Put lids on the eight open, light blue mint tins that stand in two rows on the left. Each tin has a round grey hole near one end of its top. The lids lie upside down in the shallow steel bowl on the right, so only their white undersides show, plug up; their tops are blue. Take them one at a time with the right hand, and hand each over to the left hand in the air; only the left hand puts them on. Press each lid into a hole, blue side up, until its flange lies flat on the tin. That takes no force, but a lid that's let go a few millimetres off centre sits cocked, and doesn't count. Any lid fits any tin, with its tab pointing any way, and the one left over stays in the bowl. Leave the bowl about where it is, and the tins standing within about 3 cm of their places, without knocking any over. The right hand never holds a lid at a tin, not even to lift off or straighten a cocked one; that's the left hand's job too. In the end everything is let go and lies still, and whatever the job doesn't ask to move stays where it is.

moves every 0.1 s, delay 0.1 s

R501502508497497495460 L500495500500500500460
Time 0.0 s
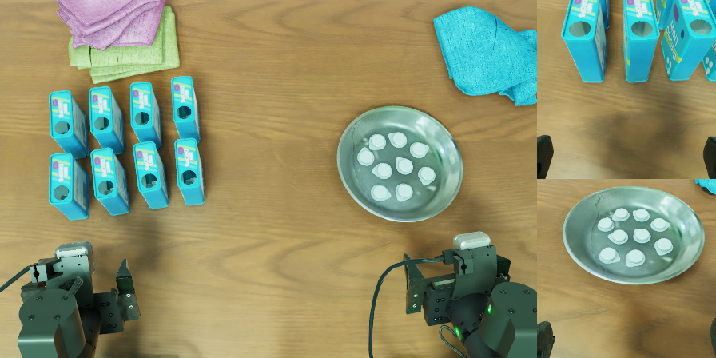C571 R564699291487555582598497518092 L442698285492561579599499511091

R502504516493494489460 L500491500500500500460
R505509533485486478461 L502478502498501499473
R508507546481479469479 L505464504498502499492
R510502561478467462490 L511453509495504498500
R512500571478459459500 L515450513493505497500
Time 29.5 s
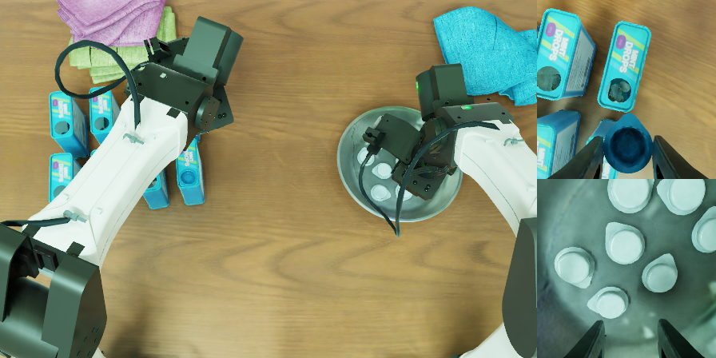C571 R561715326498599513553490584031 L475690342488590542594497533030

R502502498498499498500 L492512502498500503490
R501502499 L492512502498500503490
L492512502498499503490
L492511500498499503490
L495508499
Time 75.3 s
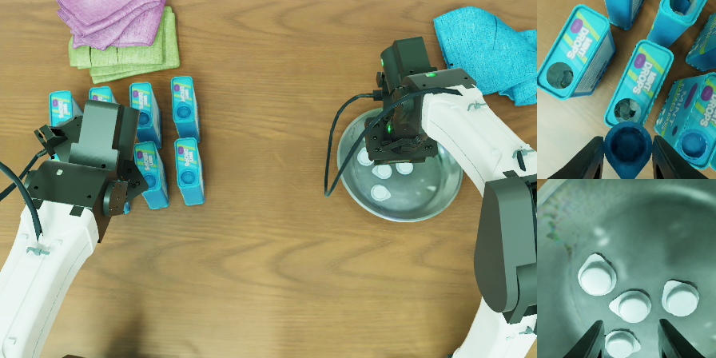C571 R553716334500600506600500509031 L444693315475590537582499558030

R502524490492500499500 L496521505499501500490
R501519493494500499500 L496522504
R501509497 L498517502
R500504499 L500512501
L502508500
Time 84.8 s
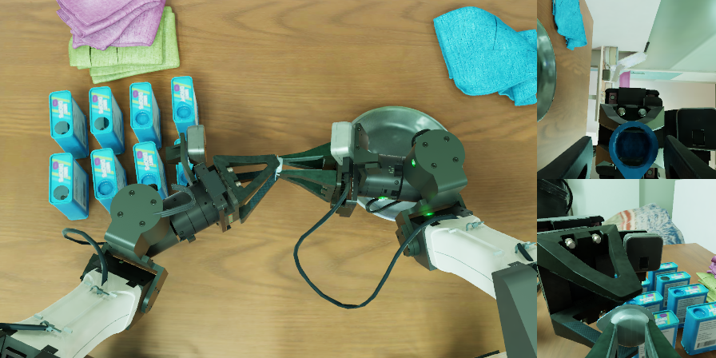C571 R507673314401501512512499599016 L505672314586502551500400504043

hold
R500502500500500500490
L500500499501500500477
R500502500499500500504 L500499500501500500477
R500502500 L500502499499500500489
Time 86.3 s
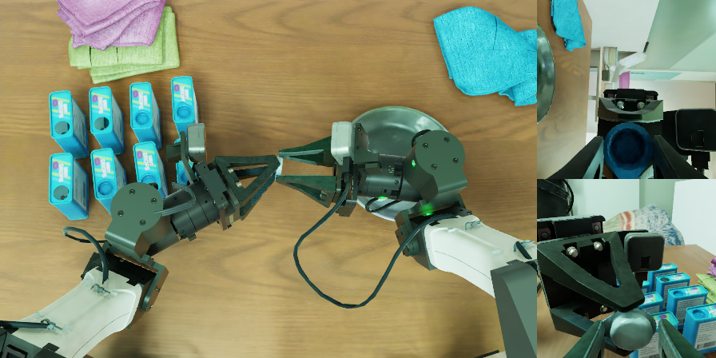C571 R507672314401501512512499599031 L505672314586501551500400503030

R509502499499501499500 L491500500500499500490
R520505501493506499500 L474503507498492506490
R530508504487511498500 L459504513496485511490
R538509510478519498500 L444502521496477521490
R540509514473525499500 L436500529497472529490
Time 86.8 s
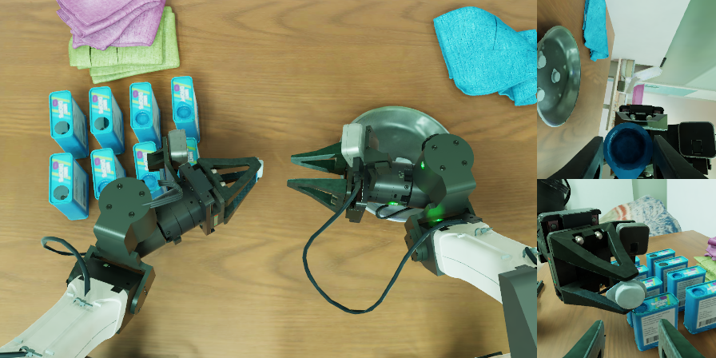C571 R512677314402505517517511598031 L496678315580517557509402518030

R541514521466532498500 L431495541498472543490
R542519527460538496500 L427490549498475553490
R546522532456543494500 L424492551493484562490
R550522536455546492500 L420499551487490567490
R554518542458548488500 L422502547484499565490
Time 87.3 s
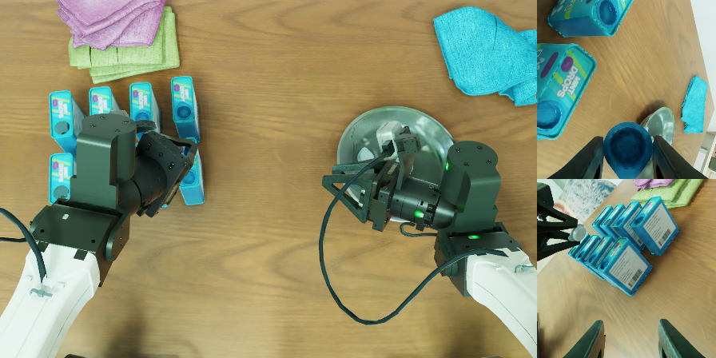C571 R527690316416534542553561559031 L472686326535572561553432550030

R556513547460548484500 L425502542482505561490
R557514546463547480500 L433501533484506548490
R559520544464545478500 L442501527487505537490
R558525538466542475500 L454500517494501524490
R556527534469538473500 L464500511499498514490
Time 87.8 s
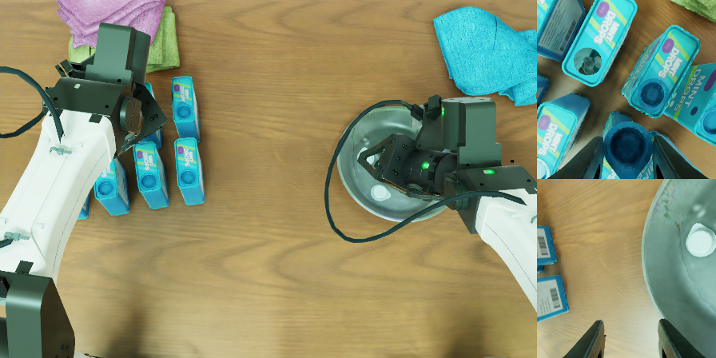C571 R543701326454580538580556479031 L451692338484592536582492557030

R551525530474531473500 L472499507501497508490
R546524526478526474500 L477501506502496505490
R536520520485519478500 L484502504501497503490
R529516516490514481500 L488503501500498502490
R521508511495509487500 L490504499
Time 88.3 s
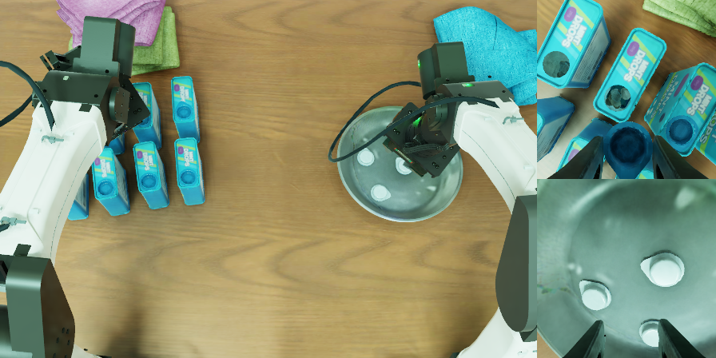C571 R557714334489599511576515437031 L444693340476590536581498558030

R515503509498505491500 L491503499
R510497507500503494500 L492503500
R508495507501501496500 L493502500
R507494506501501497500 L494502500
R506494506501501497500 L496502499
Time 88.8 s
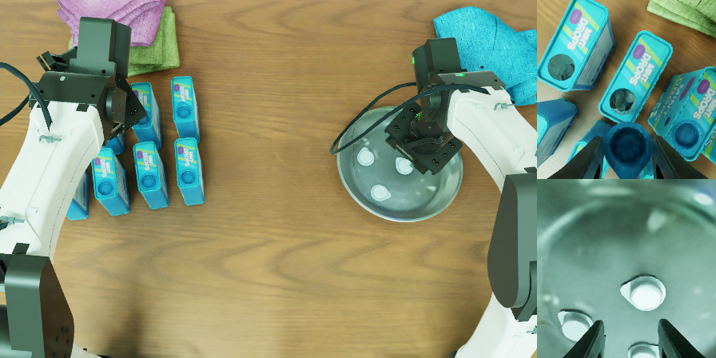C571 R560717334497600507574507433031 L442693340476590536581499559030

R506494506501500497500 L497502500
R506495506501500497500 L499501500
R505496505
R504498502
R502499501
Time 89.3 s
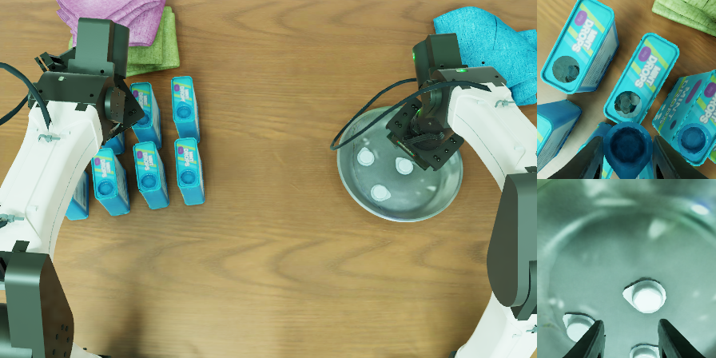C571 R561716336499600507574506433031 L441694340475590535581500559030

hold
hold
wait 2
R501505499499500500500 L499503501
R502509498497500500500 L498505503
R502517495495500500500 L496511505
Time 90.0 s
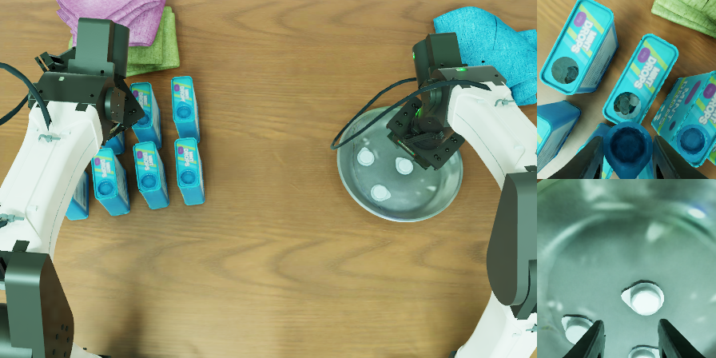C571 R561716336500600507574505432031 L441694340475590536581499559030

R502522494493500500500 L494516507
R502520493494500500500 L493518507500500500490
R502517495495500500500 L494518506
R502508497 L496513504
R502504498 L498508502
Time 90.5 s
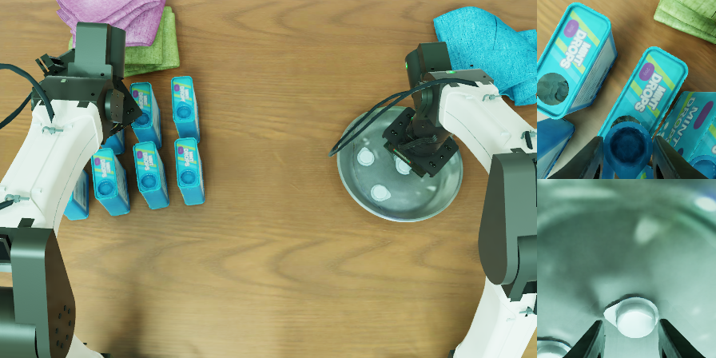C571 R562724334500600498574499433032 L439700343474589536580499560030

L499503501
hold
hold
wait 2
R501501499500501500494 L502505500499500499490
R501503499499501500494 L502508499498500499490
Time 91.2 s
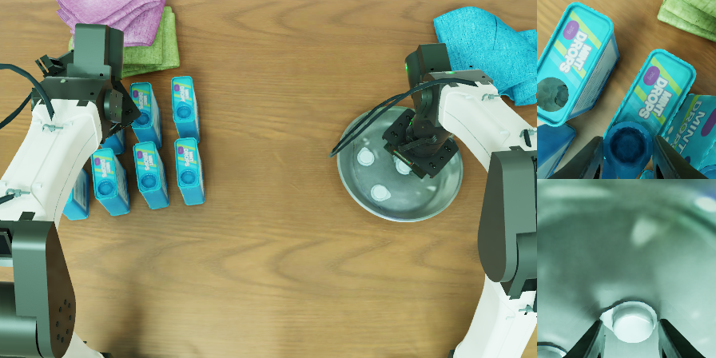C571 R562724333500600498574498433031 L438701344473589536580500560030

R500505497 L502509499
R500507496497500500500 L502507499
R500507496 L502504499
R500506497 L502502499
R500503499 L501500500
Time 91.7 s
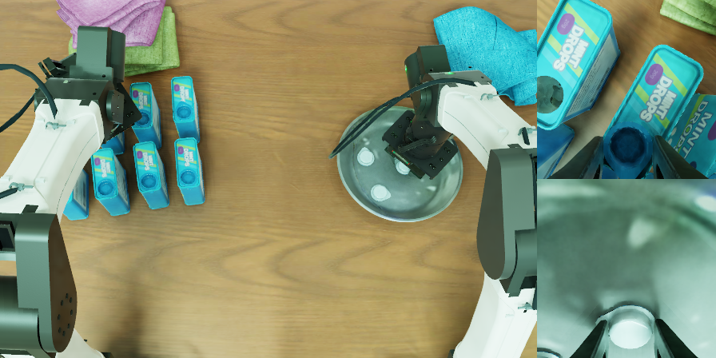C571 R562725333501600496574497433027 L438704344473590535580501560030

R500503499 L501499501
R500502499499500500483
R500501500500500500483 L501500501
R500501499500500500492
R500501499500500500493
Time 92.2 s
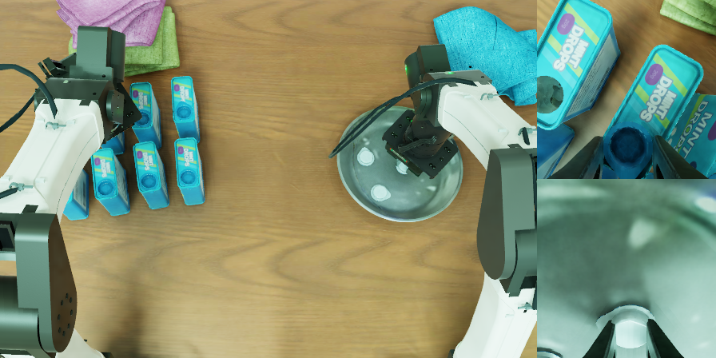C571 R562725333501600497574497433017 L438704344473590535580501560030

R500501499500500500493
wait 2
R500501498
R500501498
R500501498
R500501498
R500501498
R500501498
R500501498
R500501498
R500495500501500500490 L500500500500500500515
R500489502503500500490 L500500500500500500515
R497477505508499502490 L500499500500500500510
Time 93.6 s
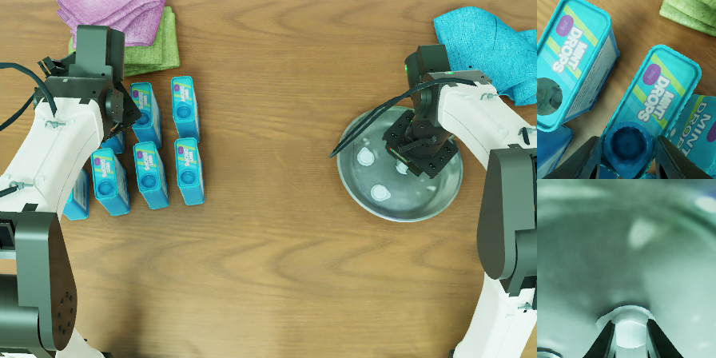C571 R562725333501600497574497433017 L438704344474590535580500560038

R495465508513498504490
R486455508520494508495 L500491501502500500500
R478449509526490513495 L500484502504500500500
R468452499528483517494 L502475501509500498500
R460458492529477520490 L504466501513499496500
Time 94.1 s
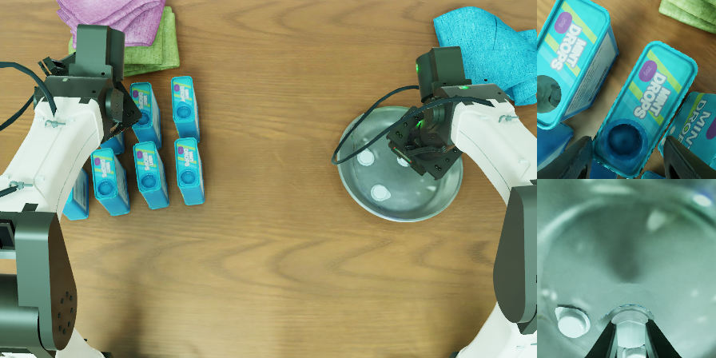C571 R560715334494599516577515438016 L438703344475591534580500559043

R452459486532469521490 L513463495520497488500
R446457482535464522504 L522466489524495480500
R441452479541458520500 L534473478526496468500
R436450475544454519490 L543475473527497459500
R434450471547451516490 L553475468527502451500
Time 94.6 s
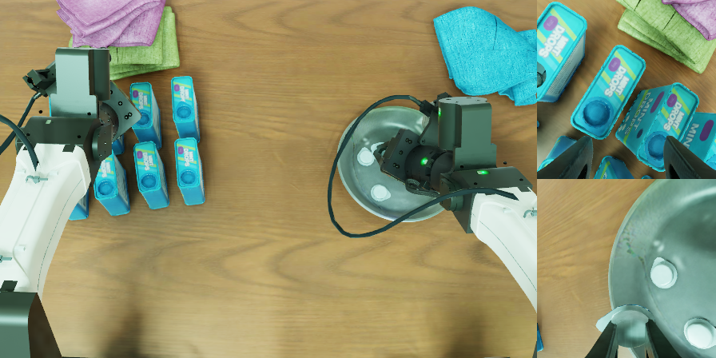C571 R546702330460575552583554486016 L445692341492580559575466557043

R434451467549449513504 L561473465527506446500
R436454464550449510500 L566474461523514444500
R438455462550450508490 L568476457518522445500
R444461462548452505490 L566478456512529450500
R449470462544455503504 L564481454508535456500
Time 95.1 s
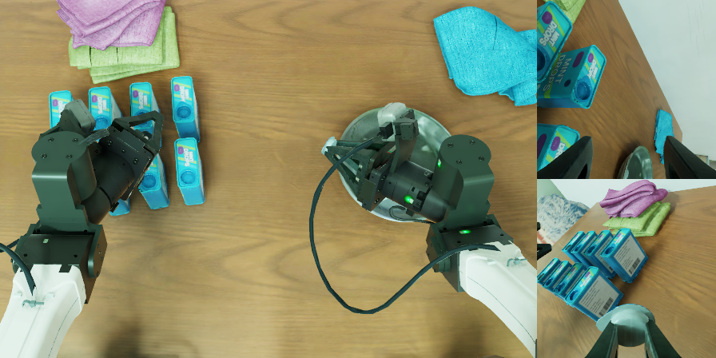C571 R524683324419525553558542569016 L465679331541537583538410521043

R457476465539461502500 L559483456503537465500
R462477468535465502500 L556490457499538472500
R472478477528473502490 L551497462496532481500
R479477484523479503490 L548501466493527487500
R486481490516486502504 L538502474494517492500
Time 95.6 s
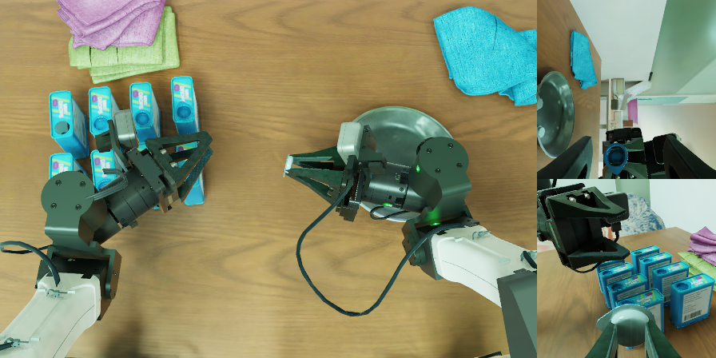C571 R510677316403505522522505597016 L485671320580503561504400499043

R490486493509490502500 L530501482496509496500
R492487495507493501490 L520501488497504498500
R493488497505495501490 L512500493
R493487498505496501504 L505500497
R494487498505496502500 L503500497
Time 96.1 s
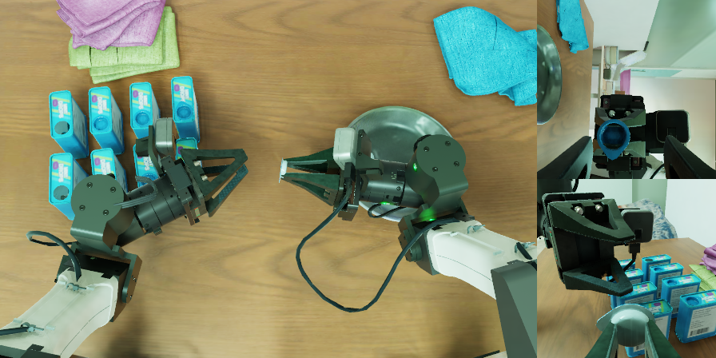C571 R508676314401503515515498599016 L495671315587501549500400503043

R496490498504497501500 L502500497
R498493499502498501490 L502500497
R498495499 L502500497
R499497499500499500504 L502500496
L501500497
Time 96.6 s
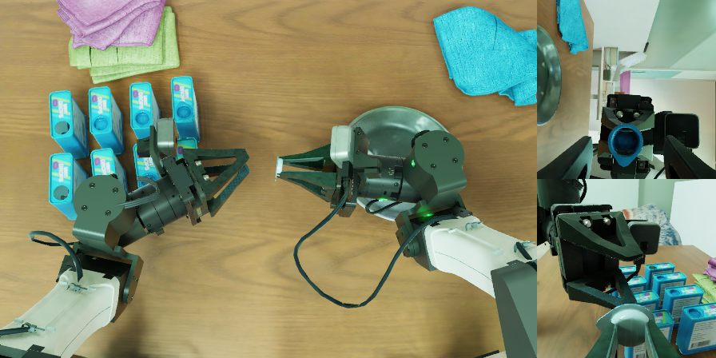C571 R507673314401501512512495599016 L495671315587502550500400503043

L500500497
R500498500501501500490 L500498498
L500497498
R501498501501501500504 L500497498
R501499501 L500498499
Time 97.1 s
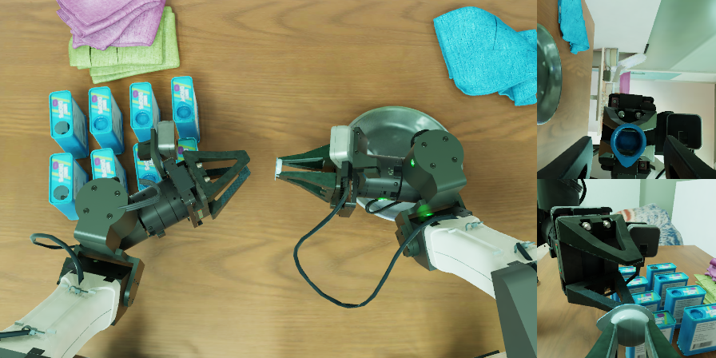C571 R507673314401501511511495599016 L495672315586502550500400504043

hold
R500500501500500500490
hold
R500500500500500500504 L505499499
L510499498
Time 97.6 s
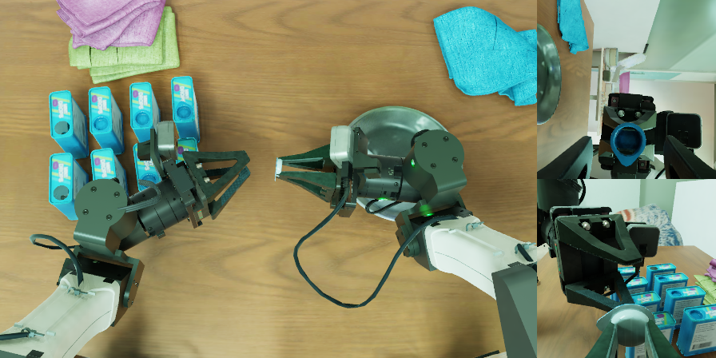C571 R507673314401501511511494599016 L495672315586501550500400504043

L517499499
R500500500500500500490 L520499500
L518499502
R500500500500500500504 L515499505501496500500
L508499508500496500500
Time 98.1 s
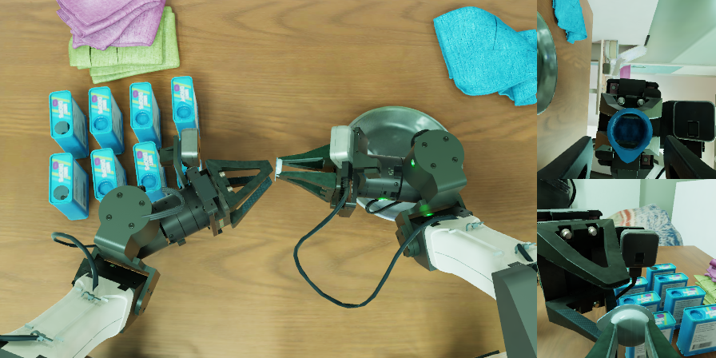C571 R507673314401501511511494599016 L503672311588502548500400504043

L503498509500496500500
R500500500500500500490 L500498509
L501498507
R500500500500500500504 L501497507
L502498506
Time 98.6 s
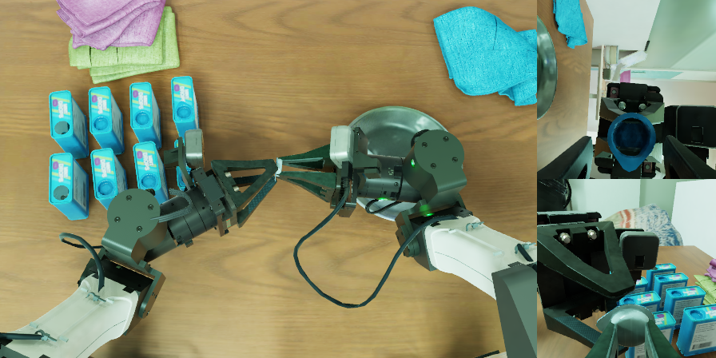C571 R507673314401501511511494599016 L504672312586502551500400504043

L502497505
R500500500500500500490 L501497504
L501497502
R500500500500500500504
hold
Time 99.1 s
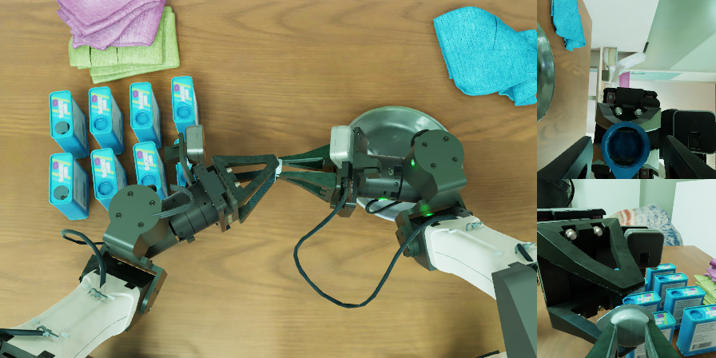C571 R507673314401501511511494599016 L504671313586501551500400503043

hold
R500500500500500500490
hold
R500500500500500500504
L500500500500501500477
